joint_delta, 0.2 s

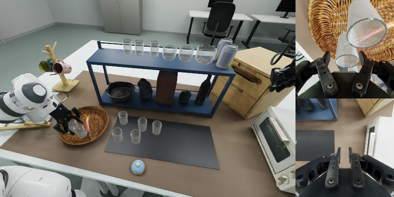R joints 6 -31 -4 -120 -2 103 1, 438 -373 404, 26 2 -97, 5 -100 0, 22. L joints -1 -24 29 -155 -13 117 129, 306 474 76, -5 -48 -88, 100 -8 -2, 69. Camera -36 26 700, 72 13 -68, 19 -98 2

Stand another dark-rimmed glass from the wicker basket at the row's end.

R500500500500500500500501 L490511508494475516520499
